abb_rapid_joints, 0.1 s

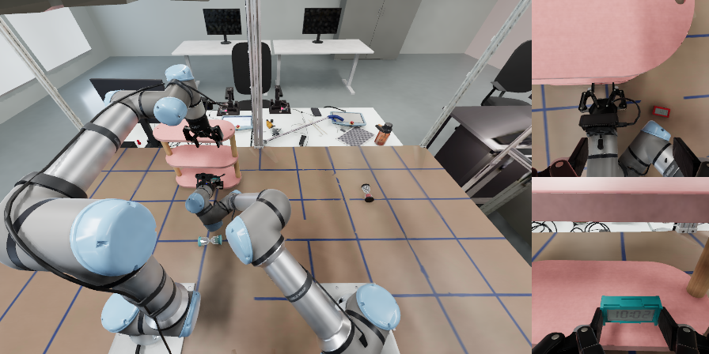R joints 137 -29 70 -182 -131 29, 635 246 76, 88 -2 -47, -3 -100 0, 62. L joints -93 -95 -81 -87 87 1, 556 197 381, 13 -6 -99, -8 -100 5, 88. Camera -123 -47 917, 68 0 -73, 0 -100 0
T_ROB_R: MoveAbsJ [137.4,-29.0,70.3,-181.9,-131.3,28.7], vmax, fine, tool0;
T_ROB_R: g_MoveTo 61.8;
T_ROB_L: MoveAbsJ [-93.5,-95.2,-80.7,-87.0,87.1,0.5], vmax, fine, tool0;
T_ROB_L: g_MoveTo 87.6;

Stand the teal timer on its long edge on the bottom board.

T_ROB_R: MoveAbsJ [137.5,-28.6,70.2,-182.2,-131.5,28.7], vmax, fine, tool0;
T_ROB_R: g_MoveTo 21.4;
